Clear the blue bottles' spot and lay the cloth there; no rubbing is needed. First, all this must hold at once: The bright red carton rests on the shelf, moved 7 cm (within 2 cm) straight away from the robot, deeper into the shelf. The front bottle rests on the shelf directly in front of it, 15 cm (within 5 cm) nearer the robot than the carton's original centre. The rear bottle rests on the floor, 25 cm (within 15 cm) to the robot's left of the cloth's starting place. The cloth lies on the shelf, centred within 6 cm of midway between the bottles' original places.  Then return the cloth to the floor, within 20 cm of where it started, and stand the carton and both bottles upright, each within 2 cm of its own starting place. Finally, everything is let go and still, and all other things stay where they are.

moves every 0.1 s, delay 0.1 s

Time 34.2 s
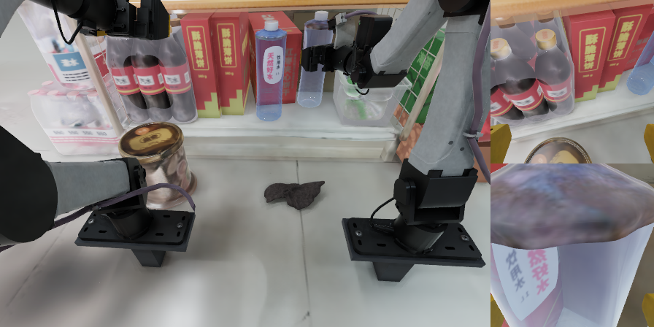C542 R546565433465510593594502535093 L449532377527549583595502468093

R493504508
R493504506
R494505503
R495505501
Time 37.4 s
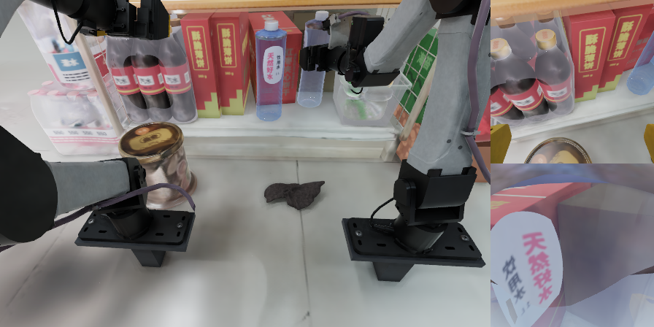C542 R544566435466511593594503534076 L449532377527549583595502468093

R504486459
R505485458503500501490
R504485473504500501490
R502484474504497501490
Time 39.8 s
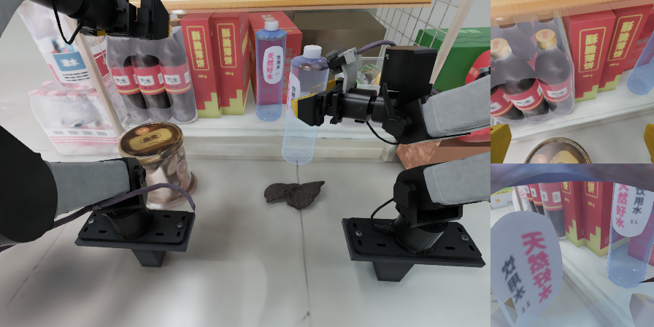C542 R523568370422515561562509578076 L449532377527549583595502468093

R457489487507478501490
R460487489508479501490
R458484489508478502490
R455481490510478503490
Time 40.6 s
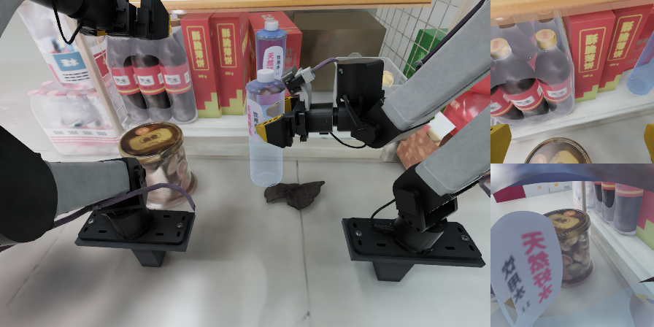C542 R502575360406518529531511594076 L449532377527549583595502468093

R454486491509478505490
R454490489509478506490
R452493488509478506490
R463490491509483506490
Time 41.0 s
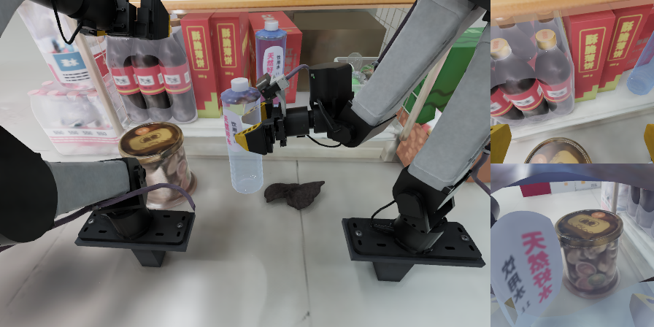C542 R490579356402517512514511598076 L449532377527549583595502468093

R465494492508484506490
R462497492508484507490
R456503490508482507490
R465500491507485506490
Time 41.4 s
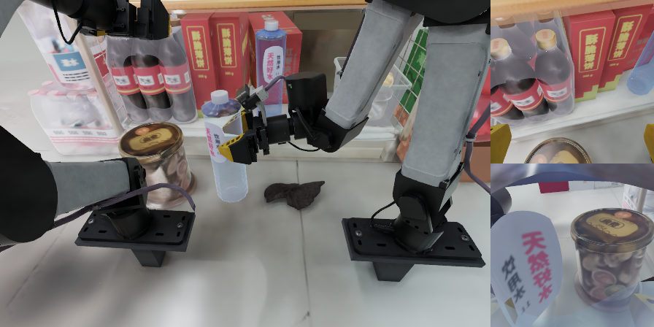C542 R480583353401516500502510599076 L449532377527549583595502468093

R468503490507485506490
R469502491507486507490
R467503491508486507490
R473501491507487507490
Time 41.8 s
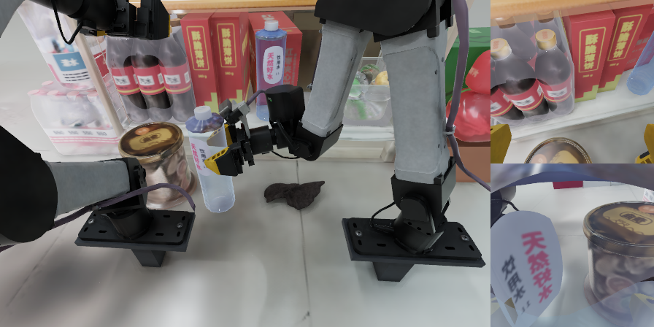C542 R472590351402516491493511599076 L449532377527549583595502468093

R481500493507489507490
R487499496506491507490
R489499497506492507490
R490495497506492506490
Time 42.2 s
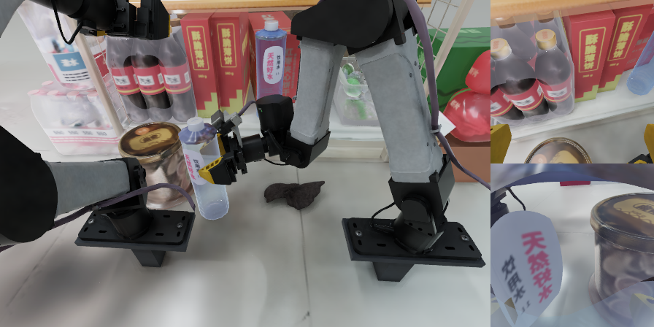C542 R469595350402516487489510599076 L449532377527549583595502468093

R490494497506493506490
R491496497506493506490
R491499497505493506490
R492501497505494505490
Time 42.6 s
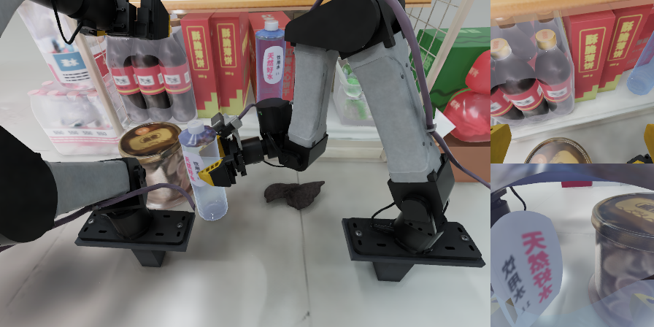C542 R468596349402514486487508599076 L449532377527549583595502468093

R493504497504495503490
R493505497503495502490
R493504498503496502490
R494504498503496502490
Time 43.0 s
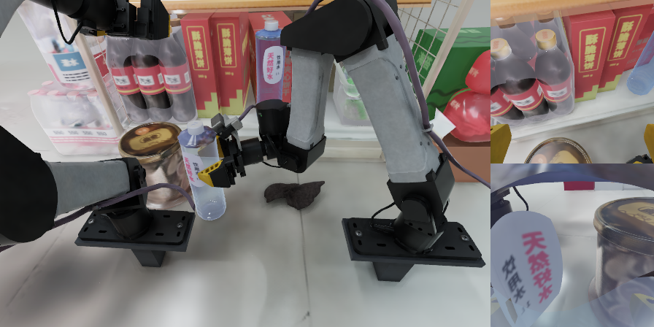C542 R468596349402512485485507599076 L449532377527549583595502468093

R494504498503496502490
R494504498503496501490
R494504498502496501490
R496504498502498501490
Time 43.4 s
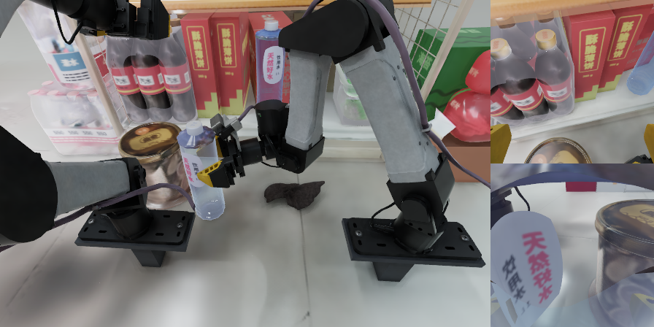C542 R467596349402511483484505599076 L449532377527549583595502468093

R497504498
R499504499
R499503500
R500503500
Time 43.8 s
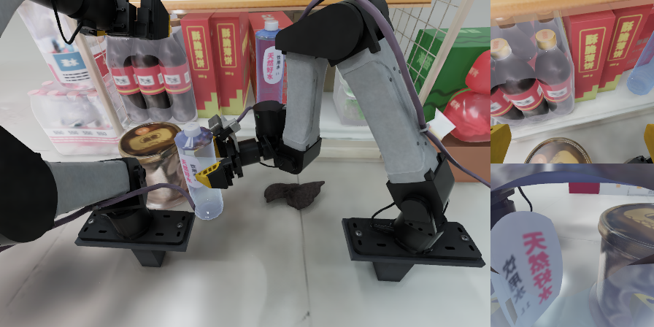C542 R466596349402510481482503598076 L449532377527549583595502468093

R500503500
R500503501
R501503501
R501503501
R501503501
R501503500
R501503500
R501503500
R501502500499500499519
R501502500499500499519
R501502500499500499516
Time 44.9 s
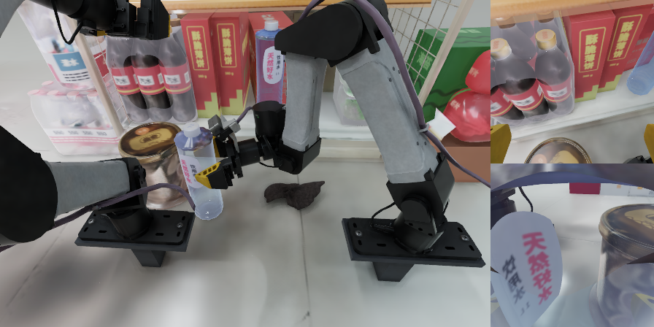C542 R466596349402510481481503598085 L449532377527549583595502468093

R502503499
R502503499
R502503499
R502502499
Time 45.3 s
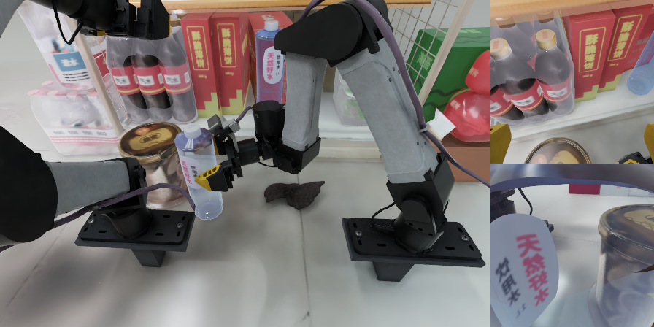C542 R466596349402510481481503598093 L449532377527549583595502468093

R502502499
R516499502500500496500
R530495505501500492500
R530486505504500495500
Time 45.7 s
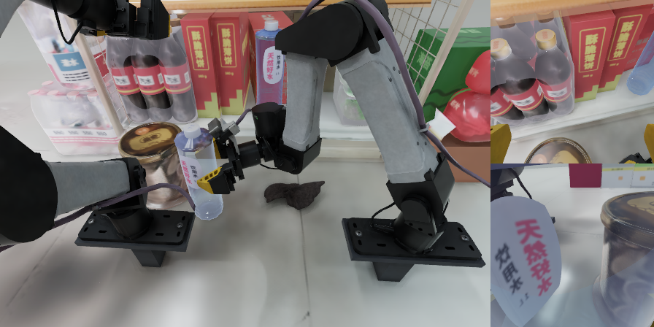C542 R468600348403516481482509598093 L449532377527549583595502468093

R531474508510498499500
R535477506509497497500
R533479504509497499500
R533481505512497498500
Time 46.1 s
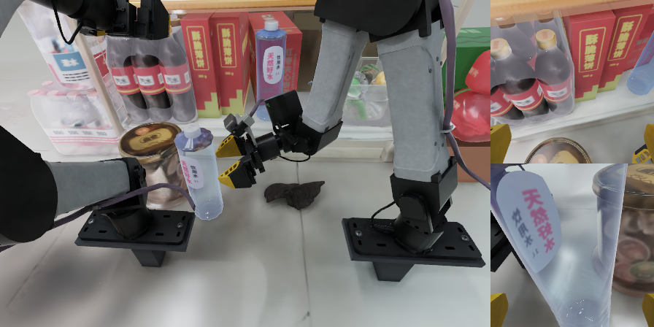C542 R480599351405528483486512598093 L449532377527549583595502468093

R537491502510497494500
R536492504511497494500
R535491506514497494500
R536493508514497493500
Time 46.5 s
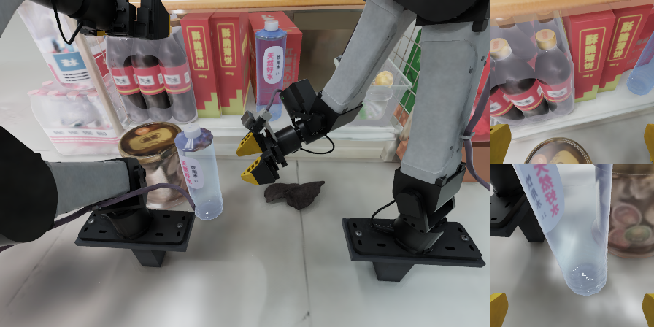C542 R493600351411541482488517598093 L449532377527549583595502468093

R531491514516498494500
R531491520518499493500
R534494520517499491500
R532495519516499491500
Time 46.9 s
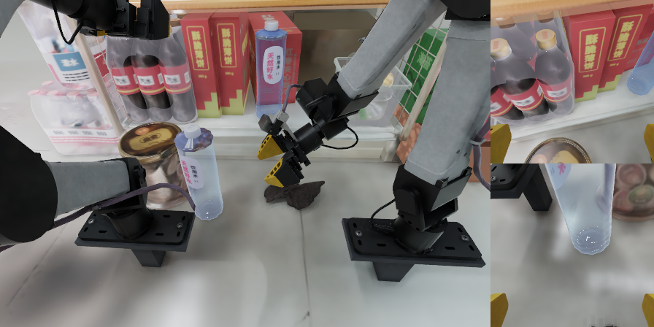C542 R506602350418554482490517598093 L449532377527549583595502468093

R533497520516499490500
R536499519515499488500
R534499519514500488500
R536500519514499487500
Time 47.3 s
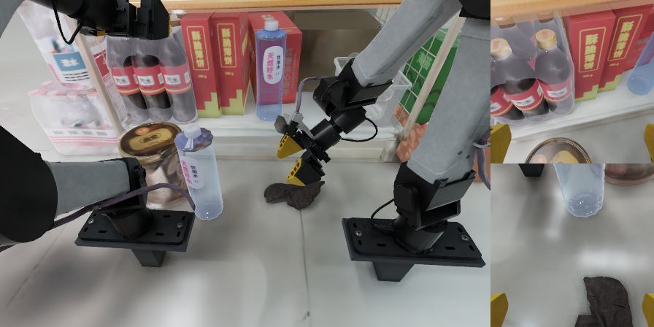C542 R518604353426566486493513599093 L449532377527549583595502468093

R537500518512500487500
R536500518511500487500
R524497516510499491500
R520496515510499493500
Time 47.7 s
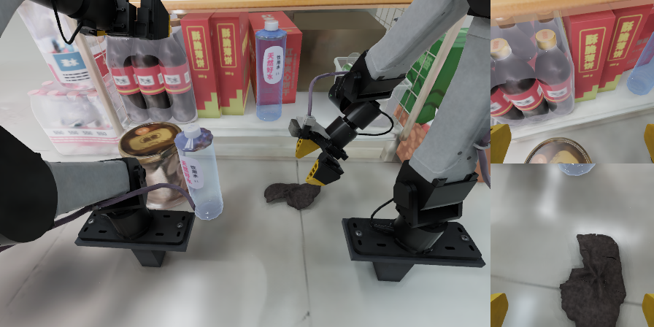C542 R530607355437577489495509599093 L449532377527549583595502468093

R519495514509500494500
R519495513508501494500
R516495513507501494500
R513494513506501495500
